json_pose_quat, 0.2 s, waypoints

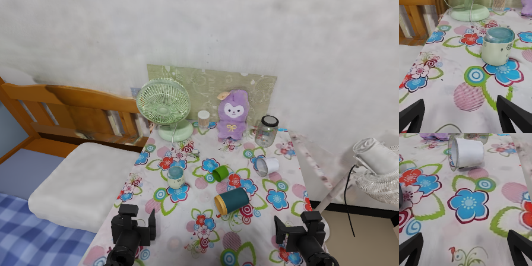R 450 -236 56, 93 6 -36, 6 -100 -1, 89. L 456 241 83, 94 -4 -34, -5 -100 -3, 75. Base. Camera 158 60 683, 75 0 -66, 0 -100 1
{"right": {"position": [0.450, -0.236, 0.056], "rotation": [0.018, -0.825, -0.022, -0.564], "gripper": 0.089}, "left": {"position": [0.456, 0.241, 0.083], "rotation": [0.003, 0.818, -0.027, 0.575], "gripper": 0.075}, "base": [0.000, 0.000, 0.000]}

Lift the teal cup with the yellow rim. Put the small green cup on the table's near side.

{"right": {"position": [0.459, -0.223, 0.058], "rotation": [0.061, -0.804, -0.091, -0.584]}, "left": {"position": [0.479, 0.202, 0.098], "rotation": [0.038, 0.818, -0.102, 0.565], "gripper": 0.077}}
